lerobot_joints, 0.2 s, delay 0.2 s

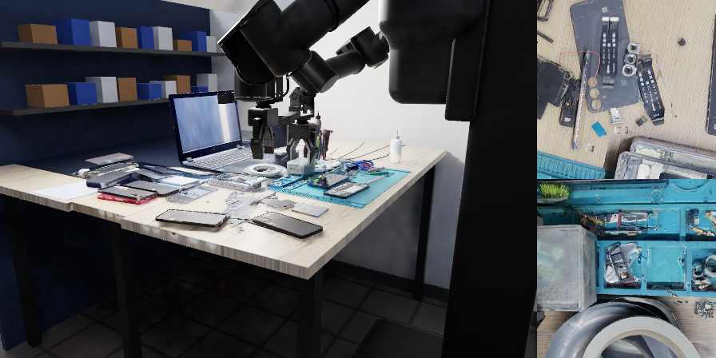R joints -58 -32 94 -105 -13 74 42, 367 -113 61, -1 0 -100, 100 -1 -1, 63. L joints -32 51 -57 -112 140 29 87, 328 181 135, 0 0 -100, 17 -99 0, 67. Camera -266 1089 352, 52 -82 -26, -84 -54 0
{"right_j1.pos": -58.0, "right_j2.pos": -31.6, "right_j3.pos": 93.5, "right_j4.pos": -105.0, "right_j5.pos": -13.4, "right_j6.pos": 73.8, "right_j7.pos": 42.2, "right_grip.pos": 59, "left_j1.pos": -31.6, "left_j2.pos": 51.3, "left_j3.pos": -56.8, "left_j4.pos": -112.2, "left_j5.pos": 140.3, "left_j6.pos": 29.1, "left_j7.pos": 86.7, "left_grip.pos": 62}

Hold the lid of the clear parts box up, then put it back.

{"right_j1.pos": -60.2, "right_j2.pos": -32.6, "right_j3.pos": 93.1, "right_j4.pos": -109.6, "right_j5.pos": -14.3, "right_j6.pos": 77.3, "right_j7.pos": 43.5, "right_grip.pos": 56, "left_j1.pos": -31.6, "left_j2.pos": 51.3, "left_j3.pos": -56.8, "left_j4.pos": -112.2, "left_j5.pos": 140.3, "left_j6.pos": 29.1, "left_j7.pos": 86.7, "left_grip.pos": 62}
